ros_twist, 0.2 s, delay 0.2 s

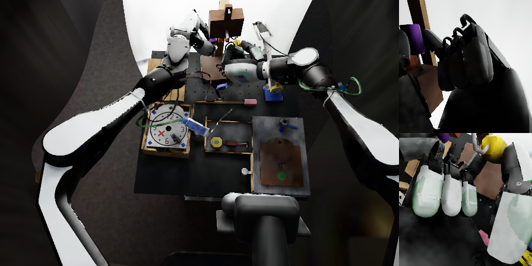R 659 -1 115, 80 6 -60, 30 -90 31, 20, tips 40 94 68, 43 51 75, 23 76 1, 39 72 -12, 53 71 -25. L 651 77 138, 33 -88 -33, 94 35 1, 18, tips 34 -94 74, 36 -54 81, 15 -76 10, 30 -76 -4, 44 -76 -15. Camera 114 81 784, 36 2 -93, 6 -100 0

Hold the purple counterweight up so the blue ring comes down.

right_twist: {linear: {x: 0.023, y: -0.003, z: -0.007}, angular: {x: 0.00, y: 0.00, z: 0.00}}
right_gripper: {position: 0.000}
right_thumb: {thumb_x: 0.000, thumb_y: 0.000, thumb_z: 0.000}
right_index: {index_x: 0.000, index_y: 0.000, index_z: 0.000}
right_middle: {middle_x: 0.000, middle_y: 0.000, middle_z: 0.000}
right_ring: {ring_x: 0.000, ring_y: 0.000, ring_z: 0.000}
right_little: {little_x: 0.000, little_y: 0.000, little_z: 0.000}
left_twist: {linear: {x: 0.000, y: 0.000, z: 0.000}, angular: {x: 0.00, y: 0.00, z: 0.00}}
left_gripper: {position: 0.000}
left_thumb: {thumb_x: 0.000, thumb_y: 0.000, thumb_z: 0.000}
left_index: {index_x: 0.000, index_y: 0.000, index_z: 0.000}
left_middle: {middle_x: 0.000, middle_y: 0.000, middle_z: 0.000}
left_ring: {ring_x: 0.000, ring_y: 0.000, ring_z: 0.000}
left_little: {little_x: 0.000, little_y: 0.000, little_z: 0.000}
